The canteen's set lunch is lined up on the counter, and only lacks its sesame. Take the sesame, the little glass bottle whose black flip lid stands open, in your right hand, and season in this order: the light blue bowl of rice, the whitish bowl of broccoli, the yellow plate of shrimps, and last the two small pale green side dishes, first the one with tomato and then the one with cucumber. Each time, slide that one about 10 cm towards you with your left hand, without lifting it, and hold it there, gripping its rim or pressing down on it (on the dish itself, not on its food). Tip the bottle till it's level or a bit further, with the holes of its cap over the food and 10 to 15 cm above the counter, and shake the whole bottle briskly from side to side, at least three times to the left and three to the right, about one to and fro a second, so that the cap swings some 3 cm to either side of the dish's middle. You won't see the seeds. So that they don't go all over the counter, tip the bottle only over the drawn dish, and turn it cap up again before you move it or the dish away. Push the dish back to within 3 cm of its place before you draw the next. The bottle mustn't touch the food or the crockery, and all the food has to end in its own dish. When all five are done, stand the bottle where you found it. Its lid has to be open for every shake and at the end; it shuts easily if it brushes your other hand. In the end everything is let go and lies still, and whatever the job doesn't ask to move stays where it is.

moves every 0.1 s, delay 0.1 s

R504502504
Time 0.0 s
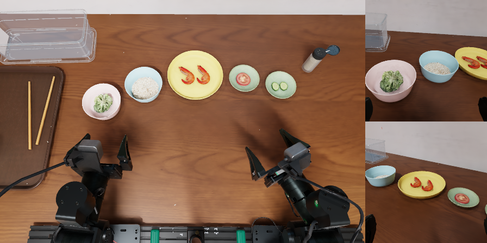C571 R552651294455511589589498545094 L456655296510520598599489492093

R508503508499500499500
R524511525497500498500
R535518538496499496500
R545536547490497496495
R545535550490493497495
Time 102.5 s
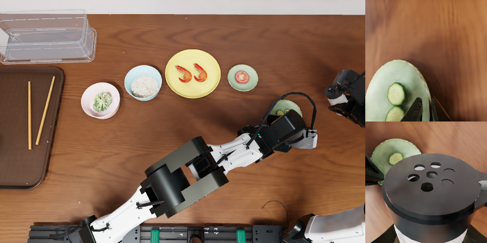C571 R603660323463581545560484578038 L585690314565564541501553415007

R464472506530511562490
R474469511523508548490
R480472509513504540490
R490493524504507530490 L500501506
R497517538497511525490 L499502513
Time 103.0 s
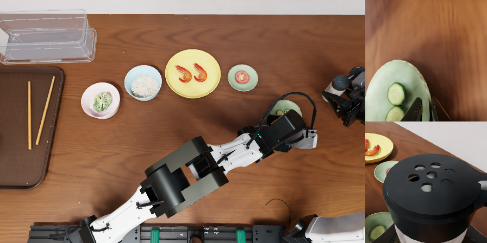C571 R601653333446532578577481561038 L585690314565564541501553415007

R498541545488513526490 L499504527
R501560547482515526490 L498504541
R504552535483514521490 L495504554
R506534527488512514490 L494505558
R504515516493508509490 L494504551
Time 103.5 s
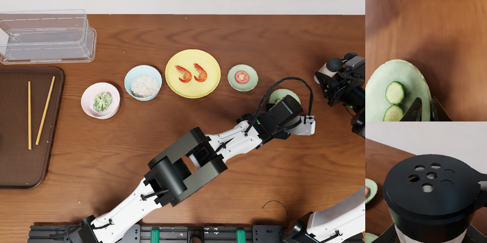C571 R603664351454524586587495548038 L585691326564564542503553415008

R501508509496504506490 L495504544501503500500
R497509503496501505490 L497503530501504500500
R495510501497500505490 L498502522501504500500
R495509501497499504490 L498501512501503501500
R494510500497499504490 L499499508
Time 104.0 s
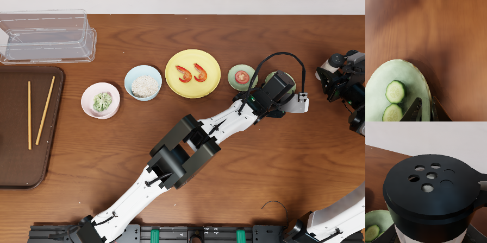C571 R605664354459525588590498543038 L584691340565564542503553415008

R495508500497498503490 L499497507501502501520
R496505500498499502490 L499496508501502500520
R498504503 L500482508502502499521
R499504506 L501471504502502499512
R502512519500501500490 L502457499503502499506
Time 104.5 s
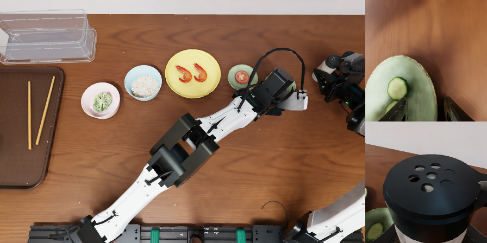C571 R604667355458526587590502543038 L583691341563566541502551414034

R506518531501502500490 L504443495504503498500
R508525540500504500490 L505437492505503496500
R510528543499505500490 L508431493507502494500
R510522536500505500490 L504423485509504492496
R510515530501505499490 L500417476509506491500
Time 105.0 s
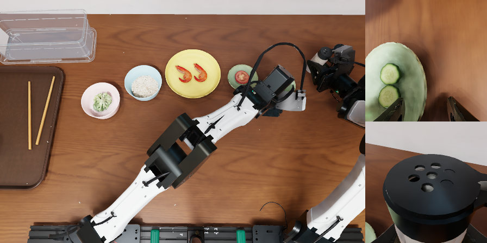C571 R605677369458526587591503542038 L578690338558573536499545411037

R508507518501504499490 L502420477509506490500
R506502510501503499490 L506426483510506489500
R504499504 L509439490509506490500
R503499503 L510450494508505492500
R503499502 L512452496508505492500
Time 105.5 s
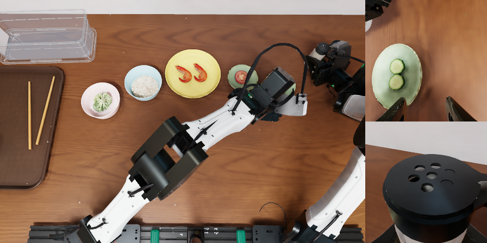C571 R607680375461526588592503539038 L575680331559572537498547412034

R502500502 L513450497508505492500
R502499501 L513450497508505491500
L513449497508505491500
L512453498507504492500
L508464498505503494500
